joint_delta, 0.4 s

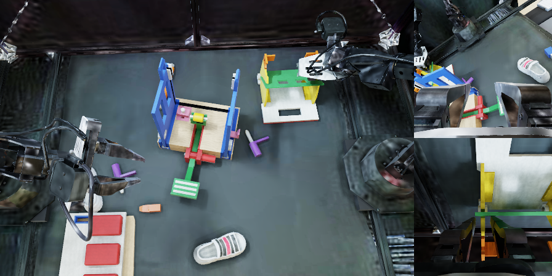R joints -51 -12 52 -35 29 66, 273 -319 81, 49 2 -87, -3 100 1, 22. L joints -17 -33 41 33 29 -8, -52 111 281, 0 -85 -52, -85 28 -45, 29. Camera -231 -17 837, 39 0 -92, -3 -100 -1

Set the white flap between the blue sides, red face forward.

R500500501500500500499 L442591315331667625501
